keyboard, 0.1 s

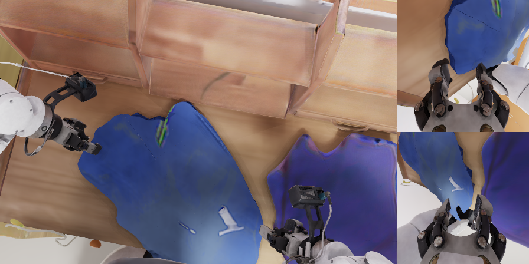R 161 1052 0, -46 82 35, 87 49 0, 57. L -248 1068 192, 45 88 -12, 71 -44 -55, 57. Camera 1165, 0 98 20, 100 0 0

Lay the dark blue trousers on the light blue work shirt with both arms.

R> d15 r1 w2 e1 j1 z8 L> d24 r2 s9 k1 q2 l1
